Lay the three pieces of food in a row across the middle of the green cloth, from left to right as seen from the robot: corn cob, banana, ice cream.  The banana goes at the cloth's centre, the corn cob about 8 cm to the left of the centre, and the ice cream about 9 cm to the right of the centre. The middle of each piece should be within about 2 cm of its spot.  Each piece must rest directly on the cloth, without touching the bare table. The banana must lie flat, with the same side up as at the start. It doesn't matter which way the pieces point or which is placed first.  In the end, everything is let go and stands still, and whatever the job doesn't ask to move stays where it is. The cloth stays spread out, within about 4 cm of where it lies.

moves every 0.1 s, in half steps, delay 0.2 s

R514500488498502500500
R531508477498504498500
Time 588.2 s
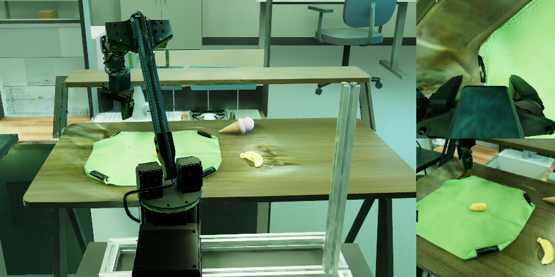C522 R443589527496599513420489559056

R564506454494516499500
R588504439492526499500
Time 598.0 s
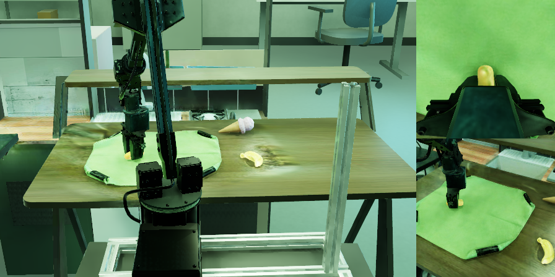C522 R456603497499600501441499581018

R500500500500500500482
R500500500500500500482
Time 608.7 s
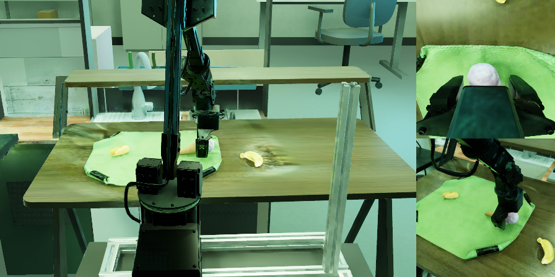C522 R494600502499596528499472596055

R566440482490550503500
R599460485485578506500
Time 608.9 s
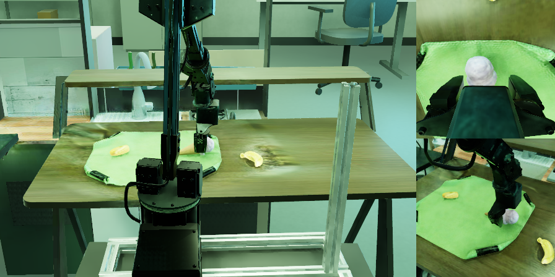C522 R494595499498597524504476597055

R612482490481588509500
R613496485479592509500
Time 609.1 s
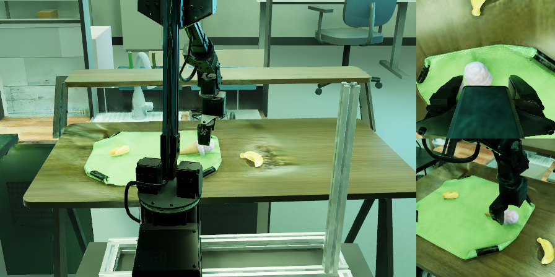C522 R499590498500598520524481595055

R605520483477580509500
R594532482479570509500
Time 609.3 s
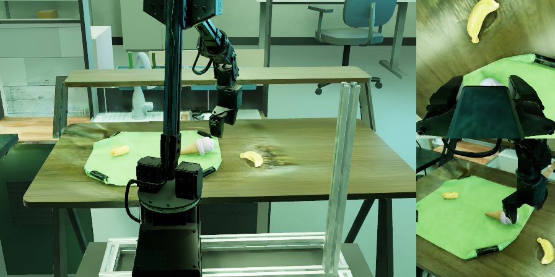C522 R510588498502599513559489580055

R564540484485548506500
R536544485488526504500
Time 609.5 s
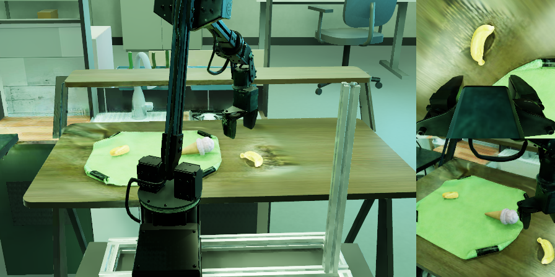C522 R518590498501600507577495563055

R517526489494512501500
R509508495
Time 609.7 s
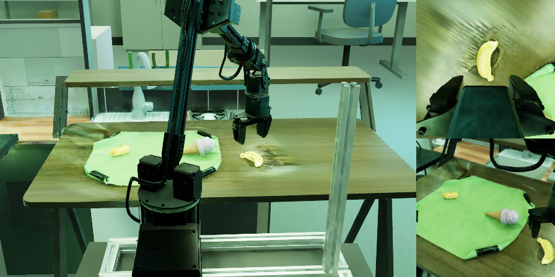C522 R521594496499600502583500556055

R510498499
R510498499
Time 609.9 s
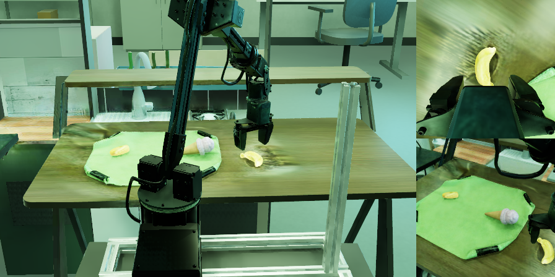C522 R521596496498600501584501554055

R510498499
R510498497
R508498497
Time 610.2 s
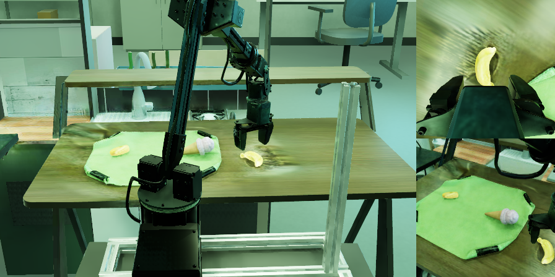C522 R522596496498600501584501554055

R506498499
hold
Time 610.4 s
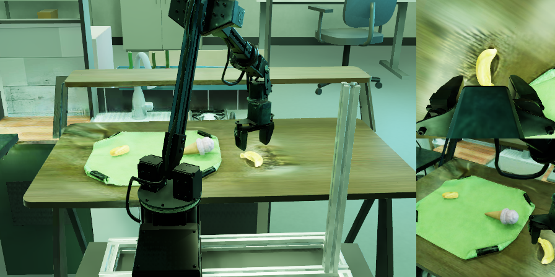C522 R522596495499600501584501554055

hold
hold
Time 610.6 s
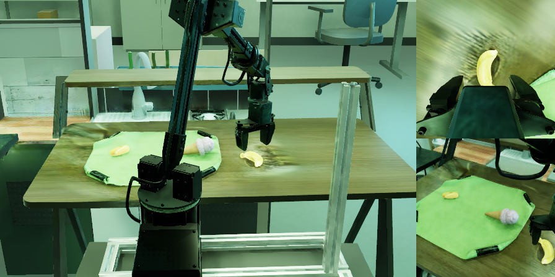C522 R523596495499600501584500554055

hold
R500520500
R500540500
R497548496
R497546496
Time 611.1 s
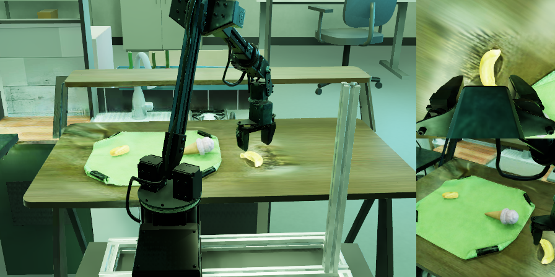C522 R523598497501600504584498554055

R495532493
R495516493
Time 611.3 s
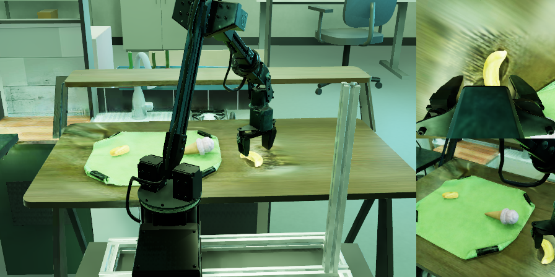C522 R524602498501600504584497554055

R497506494
R497504496
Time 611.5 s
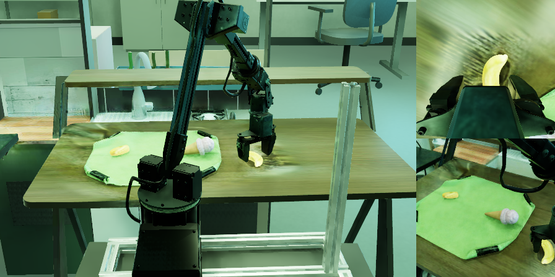C522 R524603497500600503584498554055

R497504496
R497504496
R497504496
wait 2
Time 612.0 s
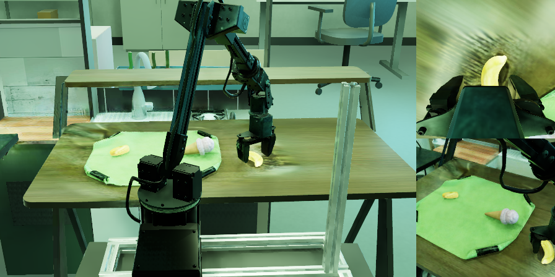C522 R523603497500600502584499554055

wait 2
R500498500500500500460
R500500500500500500460
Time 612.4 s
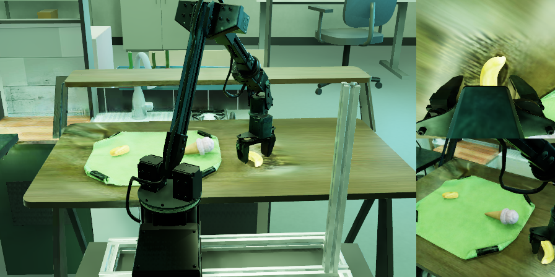C522 R523604497500600502584499554055

R500500500500498500460
R500500500500500500477
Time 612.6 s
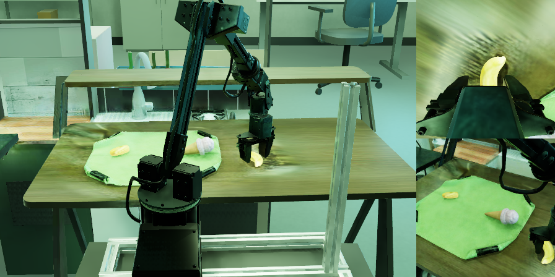C522 R523604497500600502584499554023

R500498500500500500482
R500500500500500500483
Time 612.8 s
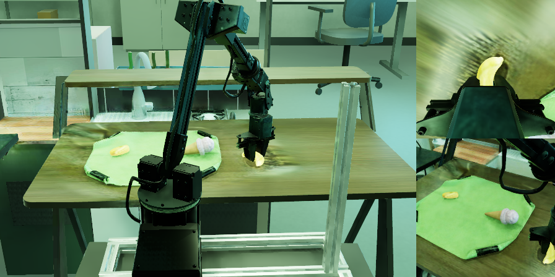C522 R523604497500600502584499554018

R500500500500500500483
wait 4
R498480500
R498460500
R482428501500494500490
R464396505502492500490
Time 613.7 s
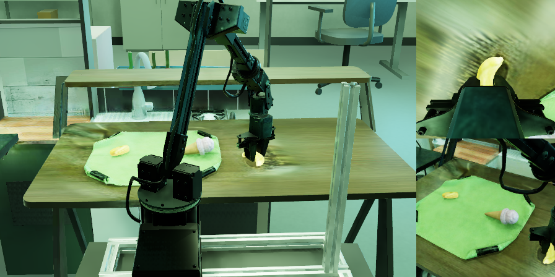C522 R523603496499600501584500554018

R425408513504488497490
R386432525506482497490
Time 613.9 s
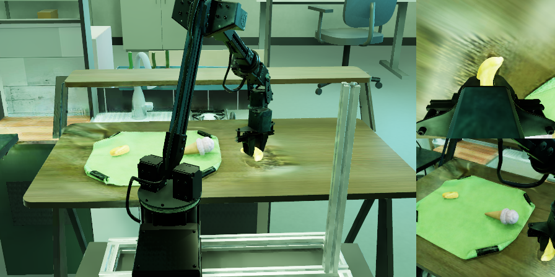C522 R521595494498600498584503554018

R356462525504476499490
R341480521502472500490
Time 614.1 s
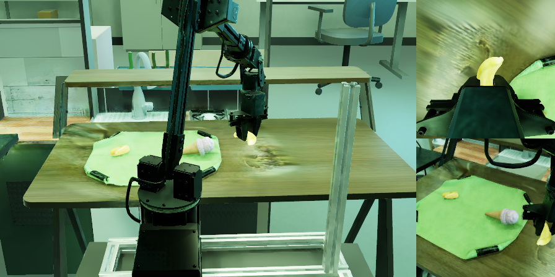C522 R513588497499600502583500556018

R337492518500472500490
R335494518502472500490
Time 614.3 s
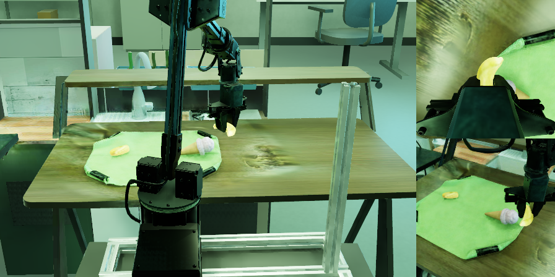C522 R504587498499600502581500559018

R348518514502472500490
R364544512500474500490
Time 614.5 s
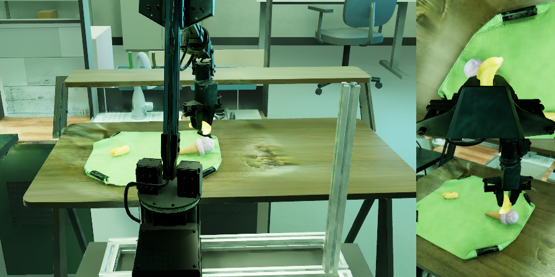C522 R487587500500600501577499564018

R406566508500480500490
R441582501496484501490
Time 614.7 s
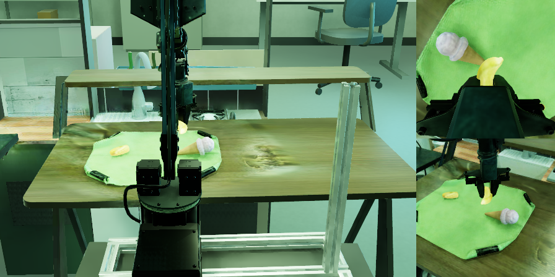C522 R476589501500600503572498569018

R469564496496492501490
R485548492
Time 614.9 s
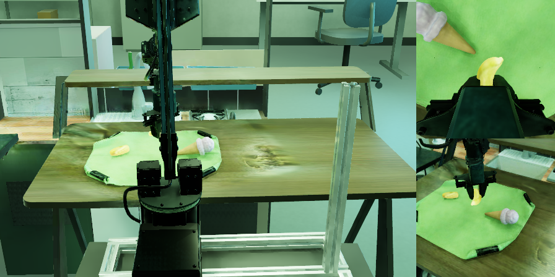C522 R470596503500600504568497573018

R489524496
R490508497
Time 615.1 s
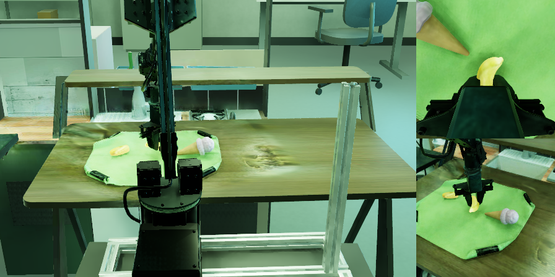C522 R469602502500600502568498574018

R492502499
R492500499
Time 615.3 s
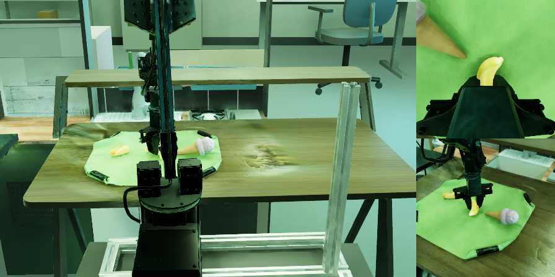C522 R469603502500600502568499574018

R492500499
R492500499
R494500501
R496500501
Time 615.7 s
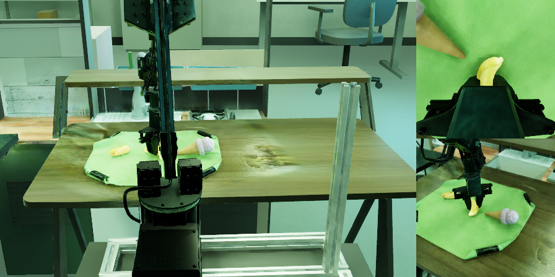C522 R469603502500600502568499574018

hold
hold
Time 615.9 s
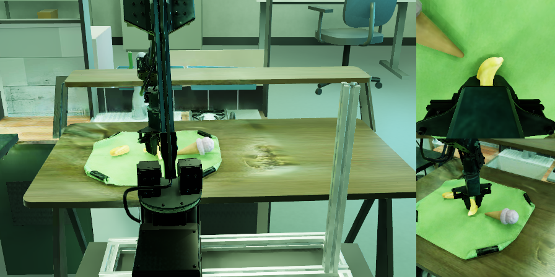C522 R468603502499600501567499574018

hold
R500498500500500500539
R500498500500500500539
R500484500500500500531
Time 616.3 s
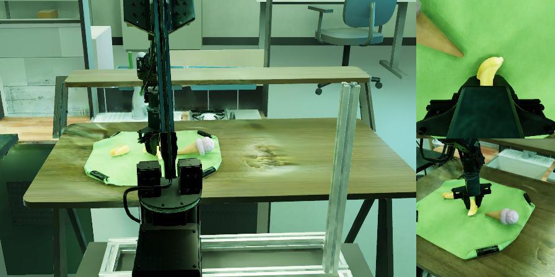C522 R468603502499600501567499574024

R500468500500500500511
R502434498
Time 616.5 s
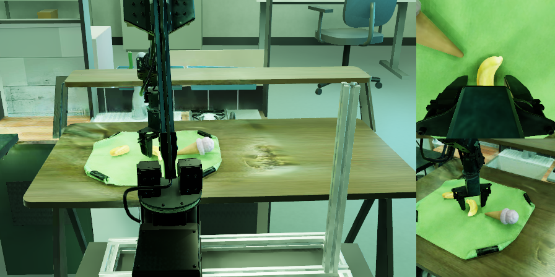C522 R468603502499600501567499574054

R501404494
R504396473
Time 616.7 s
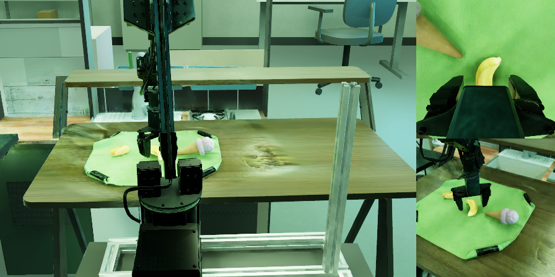C522 R469600500500600498567502574055

R509402448506498501500
R512428430
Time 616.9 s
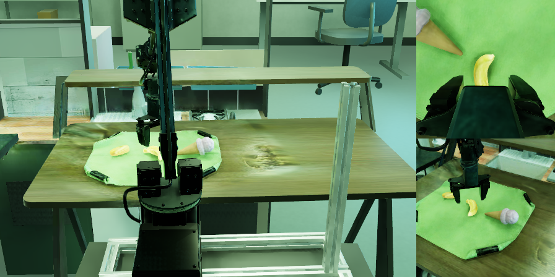C522 R469593499500600499568501574055

R513456421
R511472438
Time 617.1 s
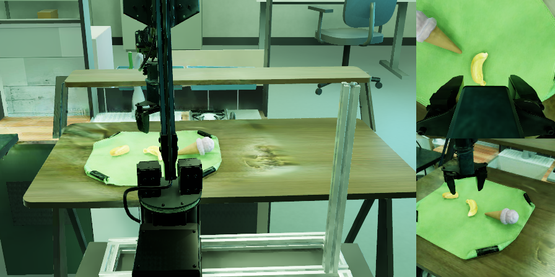C522 R470583493499600501568500574055

R508480458
R505486479
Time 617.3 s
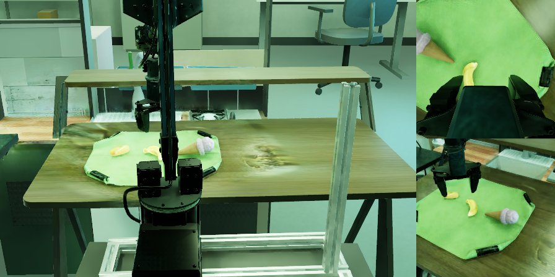C522 R471582486499600501567500574055

R504492489
R503494493
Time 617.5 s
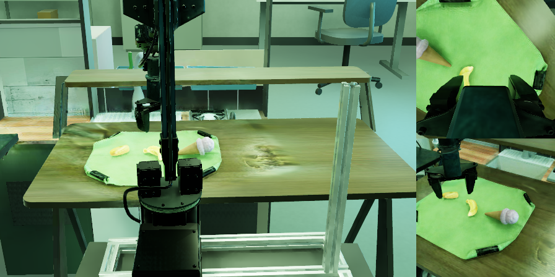C522 R471581484499600502567499574055

R503496493
R503496493
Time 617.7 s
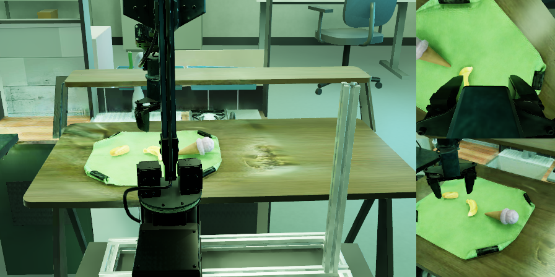C522 R471581484499600502567499574055

R501496496
R501496496
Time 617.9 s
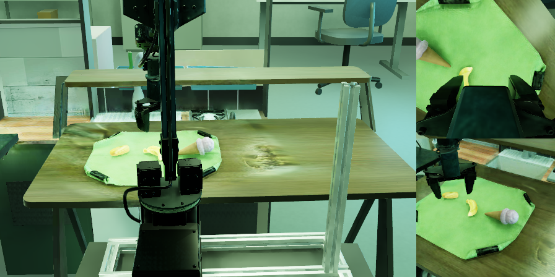C522 R471580484499600502567499574055

hold
hold
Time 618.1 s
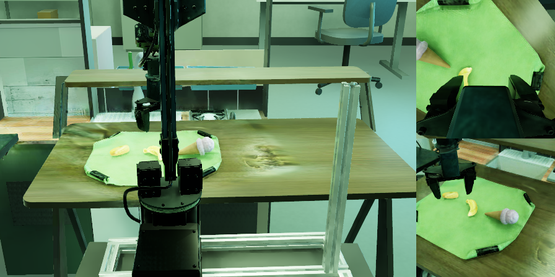C522 R471580484499600502567500574055

hold
hold
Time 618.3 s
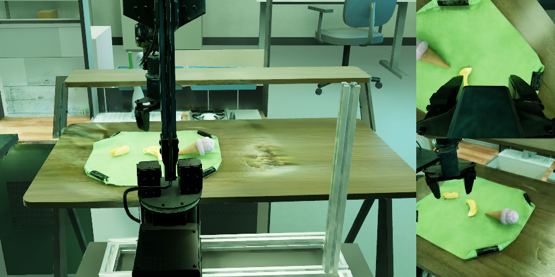C522 R471580483499600502567500574055

hold
hold
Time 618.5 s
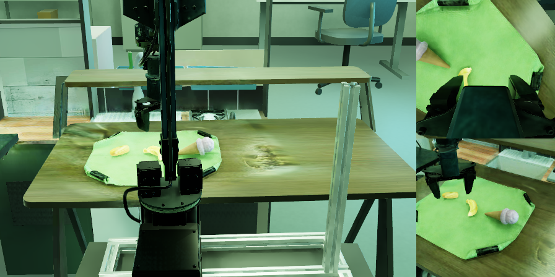C522 R471580483499600502567500574055

hold
hold
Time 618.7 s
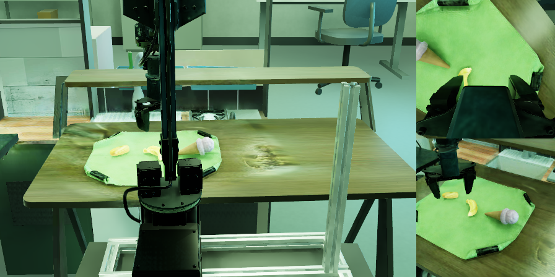C522 R471580483499600502567500574055

hold
hold
